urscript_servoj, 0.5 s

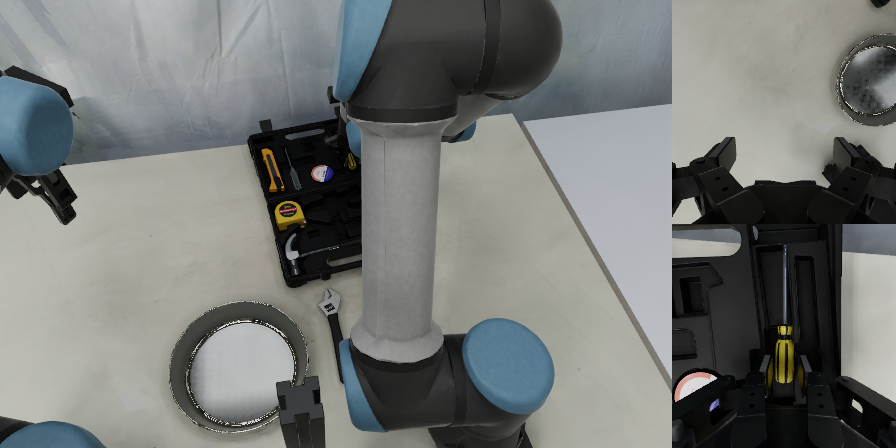R joints -190 -60 114 -154 -88 -11, 602 -239 35, 17 1 -98, 1 -100 -1, 24. L joints -205 -116 116 -88 -90 18, 328 272 336, -3 1 -100, -68 -73 1, 85. Camera -200 -3 883, 59 -15 -80, -23 -97 1
servoj([-3.3176, -1.0387, 1.9849, -2.6905, -1.5353, -0.1837]) # right
rq_move(182) # right
servoj([-3.5712, -2.0253, 2.0242, -1.5431, -1.5729, 0.3114]) # left
rq_move(0) # left

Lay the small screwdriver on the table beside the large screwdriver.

servoj([-3.3147, -1.0386, 1.9870, -2.6909, -1.5382, -0.1809]) # right
rq_move(189) # right
